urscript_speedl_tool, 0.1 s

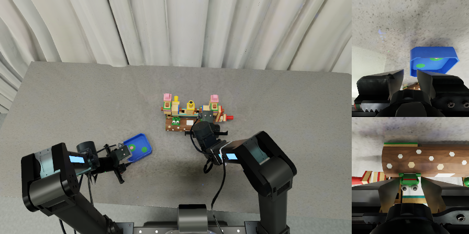R 108 861 371, 3 66 75, -100 0 4, 36. L -217 878 219, 56 77 31, -48 0 88, 25. Camera 936, -2 90 43, 100 2 0

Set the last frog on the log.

speedl(in_tool([0.002, -0.002, -0.030, 0.00, 0.00, 0.00]), a=5) # right
rq_move(149) # right
speedl(in_tool([0.000, 0.000, 0.000, 0.00, 0.00, 0.00]), a=5) # left
rq_move(180) # left
